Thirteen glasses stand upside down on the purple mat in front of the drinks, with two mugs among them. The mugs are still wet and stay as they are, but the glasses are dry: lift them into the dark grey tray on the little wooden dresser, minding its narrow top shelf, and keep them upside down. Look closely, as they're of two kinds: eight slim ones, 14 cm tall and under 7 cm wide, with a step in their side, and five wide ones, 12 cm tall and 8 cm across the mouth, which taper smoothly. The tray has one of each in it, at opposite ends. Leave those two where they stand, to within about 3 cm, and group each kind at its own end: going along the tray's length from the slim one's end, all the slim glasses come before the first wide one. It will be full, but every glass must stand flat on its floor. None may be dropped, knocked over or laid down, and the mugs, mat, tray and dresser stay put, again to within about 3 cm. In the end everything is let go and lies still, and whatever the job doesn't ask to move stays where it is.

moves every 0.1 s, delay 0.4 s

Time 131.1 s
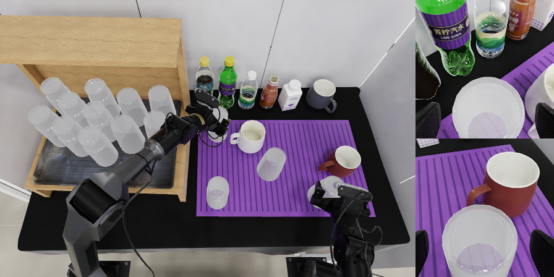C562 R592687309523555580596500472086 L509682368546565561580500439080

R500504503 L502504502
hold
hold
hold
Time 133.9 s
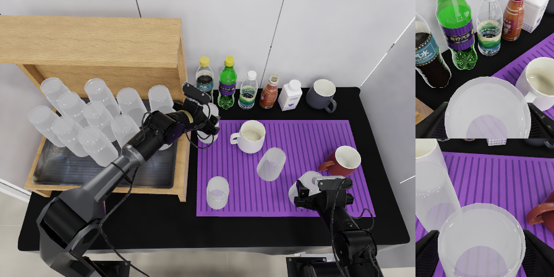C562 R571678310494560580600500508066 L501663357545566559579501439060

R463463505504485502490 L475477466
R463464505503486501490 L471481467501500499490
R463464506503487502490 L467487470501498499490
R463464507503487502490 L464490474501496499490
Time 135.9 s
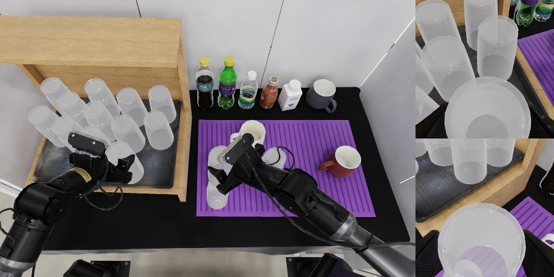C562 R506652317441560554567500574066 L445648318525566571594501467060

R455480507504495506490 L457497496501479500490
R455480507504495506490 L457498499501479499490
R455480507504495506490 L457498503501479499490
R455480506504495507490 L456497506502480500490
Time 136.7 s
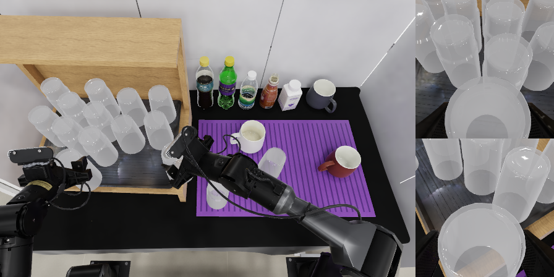C562 R476653320434561545556500583066 L416648313491566575599501512060

R472480503503497505490 L473491517504491501490
R476481502503498505490 L477493518504493501490
R476480502503498505490 L477492517505494501490
R474478502503498505490 L476493518505493501490
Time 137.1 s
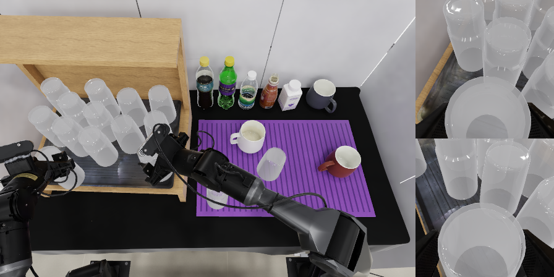C562 R461654322431559542551500586066 L402649316476567570595501531060

R483478501502499505490 L483492514504495502490
R487479500502499505490 L487493513504497501490
R488478500503499505490 L488494513504498501490
R487478500503499506490 L489495513504498502490
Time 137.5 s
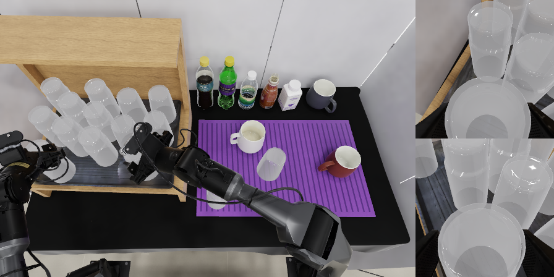C562 R452656323430559540549500587066 L394651321471568567592501539060

R489478500503499505490 L491494512504499502490
R490478500502500505490 L491493511504499502490
R491477500502500505490 L491494510504499502490
R491477500503500505490 L491493510504498502490
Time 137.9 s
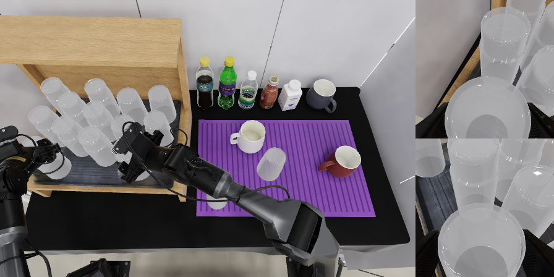C562 R446657323429559539548500588066 L390652324469568566591501542060

R492477500503499505490 L492493510504499502490
R495476500503500505490 L494492508504499501490
R498476500503500505490 L495491506504499501490
R500475500502500506490 L496490505504499502490
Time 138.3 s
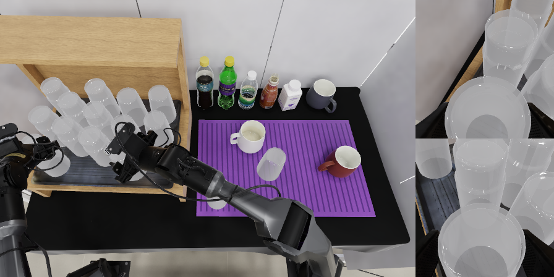C562 R443657323429559538547500588066 L388653327468568566590501543060

R500475500503500506490 L497489505504500502490
R501475500503500506490 L497489505504500502490
R501475500503500506490 L497490504504500502490
R501476500503500505490 L498491504504500501490
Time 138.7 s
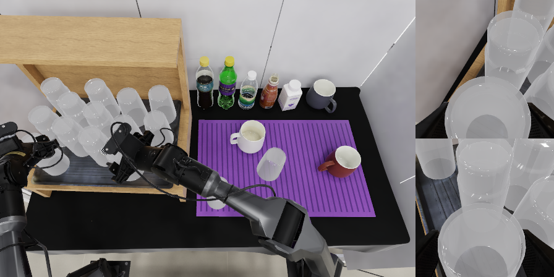C562 R441658324429560537546500589066 L387654328467568566590501544060

R501478500503500505490 L499495502
R501483500502500504490 L500497501
R501491500
R500498500
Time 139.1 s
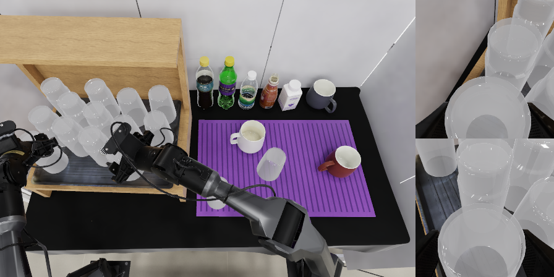C562 R441657324429559538546500589066 L386653328467566567590501544060

hold
R500502500
R500502500
hold
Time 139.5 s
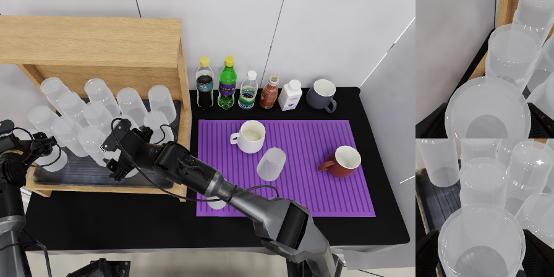C562 R441652324426555539546500589066 L386652329466565568590500544060

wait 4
R497510500 L497504500
R495516499 L495508501
R494520499 L495511501
R494520499 L496513501
R495518499 L497514501
R496513500 L498512500
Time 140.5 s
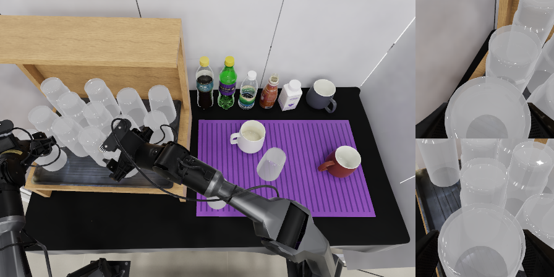C562 R441652324426555539546500589066 L385652329466564569590500544060

R497514500 L499512500
R497514500 L499512500
R497517500 L499512500
R498517500 L499513500
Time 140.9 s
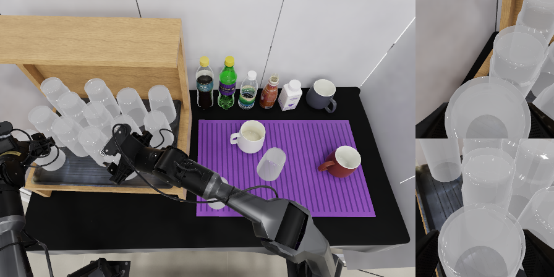C562 R439656323425554538546500589066 L384653329466563569590500544060

R498516500 L499512500
R498512500 L500510500
R499508500 L500509500
R499507500 L500508500
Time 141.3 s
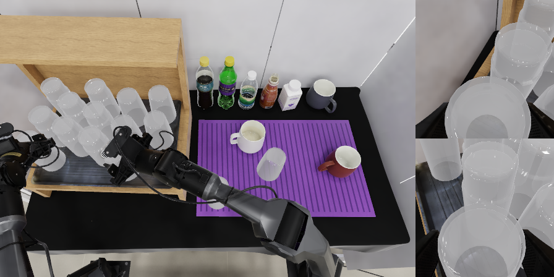C562 R439659323425554538546500589066 L384654329466563569590500544060

R499507500 L501508499
R499507500 L501508499
R499507500 L501507500
R499506500 L500504500
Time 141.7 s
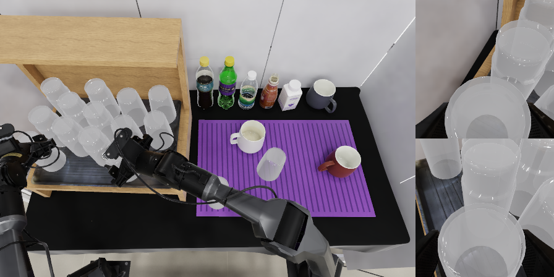C562 R439660323425554538546500589066 L383655330466563569590500544060

R499504500
R500502500
hold
hold
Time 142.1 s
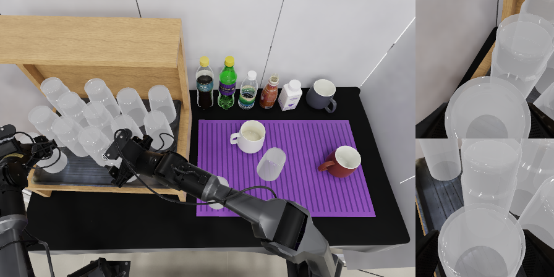C562 R439661323426555539546500589066 L383657329467565569590500544060

R500500500500500501514 L500500500501500500514
R500500500500500501511 L500500500501500500511
R500500500500500501509 L500500500500500500508
R502504499 L502503497
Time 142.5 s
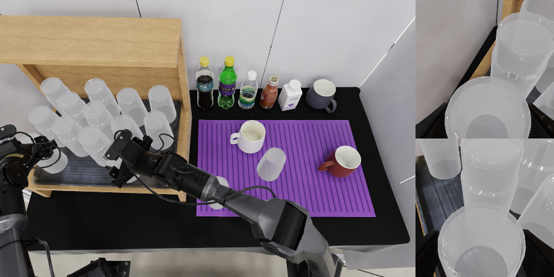C562 R439662323426555539546500589066 L383657329467565568590500544060

R503506498 L502504497
R502506499 L502504497
R505499497 L503498493
R508492496 L505492489
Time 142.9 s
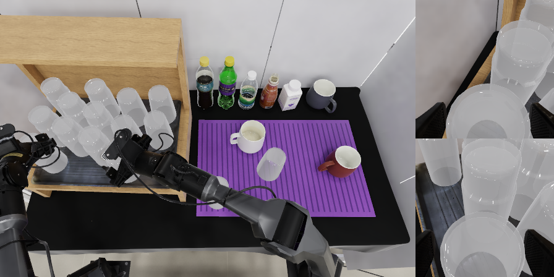C562 R438660323424552539546500589076 L383656330466563570590500544070

R516489492 L510487482
R523487489 L514484476
R530493488499501498500 L521488471499501500500
R534499488 L526493469499502500500
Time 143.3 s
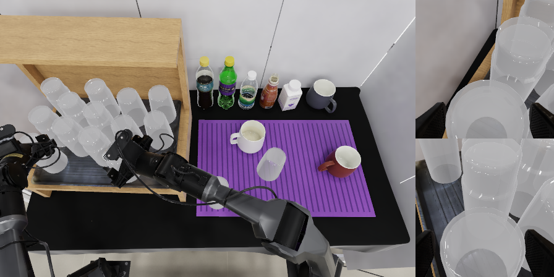C562 R439660323425553539546500589076 L384656329467564569590499544070

R535505491 L533499473498506499500
R536507494500502499500 L537505477497509499500
R537507500500504499500 L541506485497513499500
R538506504499504499500 L544505491498516499500
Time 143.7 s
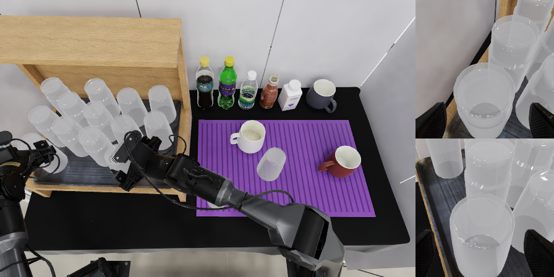C562 R447657319426554539546500589076 L389650321466563570590500543070

R538506507499505498500 L544503498498518499500
R538506510499506498500 L544503501498519499500
R537506510499506498500 L544502504498519500500
R538506511499507498500 L544500506498520500500
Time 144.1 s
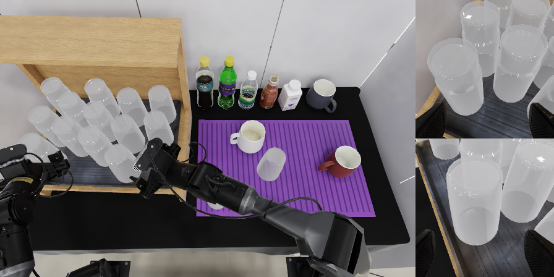C562 R459659316427556540548500588076 L402649315475563574595500532070

R538506510499507498500 L544498506499520500500
R538507509499507497500 L544496507499520500500
R538508508498507497500 L546497505499520500500
R539509507498507497500 L546498504498520500500
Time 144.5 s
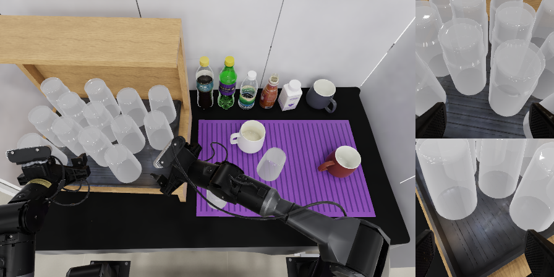C562 R472660318431559543553500585076 L417649316492564577600500510070

R540511506497507496500 L545500499498520500500
R540512504496508496500 L544501494498519500500
R540512504496508495500 L545504488498520500500
R540512503496508496500 L544506484498520500500
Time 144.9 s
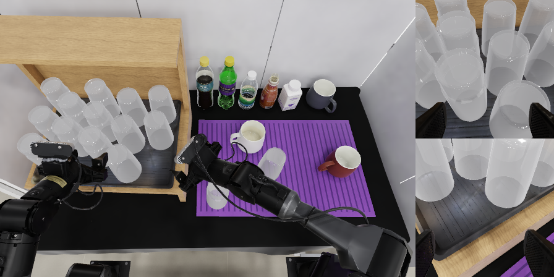C562 R485662321436560548560500580076 L431646317510562577599500487070

R541512504496508496500 L543509485499519501500
R541513504496509496500 L543512487498519501500
R540513504496509496500 L543515491499518501500
R540513504496510496500 L544516495499517501500
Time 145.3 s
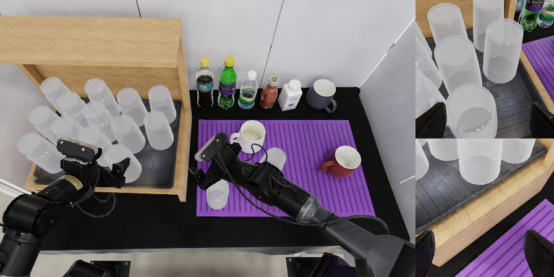C562 R497664322442564551566500575076 L445645315527562573594500465070

R540513504496510496500 L546518497500516500500
R540513504495510496500 L546519497500515500500
R541513504496511496500 L545521497500514500500
R540514503496511497500 L543522496500513500500
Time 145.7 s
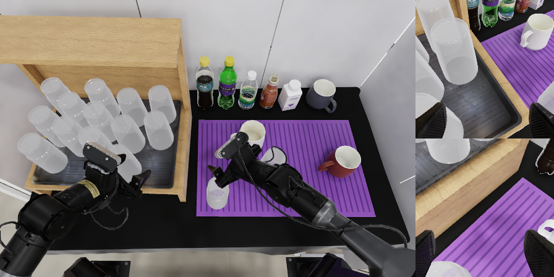C562 R511667324450567555574500568076 L459648310542563565584500446070

R540514503496512498500 L542525495500512500500
R541514503496512498500 L541527495499511500500
R541513503496512498500 L540527494500510500500
R540513502497512498500 L540527494500510500500
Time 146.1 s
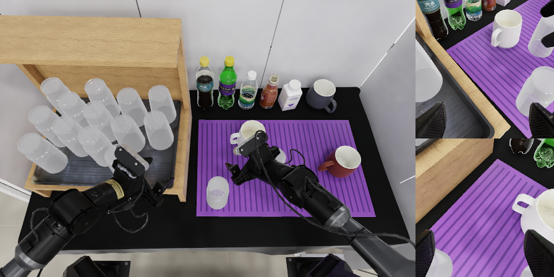C562 R523669325458570558581500559076 L473654309552564557574500433070

R526510501497508498500 L528520496500507500500
R523510500498507499500 L525518497500506500500
R523510501498508499500 L524517497500505500500
R525510502498508499500 L525518496500506500500
